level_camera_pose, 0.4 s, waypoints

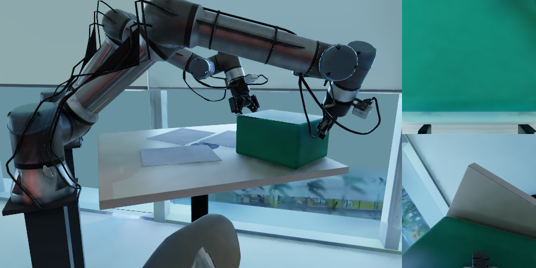R 398 224 945, -2 82 57, -67 41 -62, 0. L 195 219 1166, 28 91 -31, -74 0 -68, 87. Camera 331, 0 23 97, 100 0 0
R599556486498582557433541438000 L549555541528591469426500432087

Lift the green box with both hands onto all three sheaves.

R598556488499582557433541438000 L550556540529591469426500432088
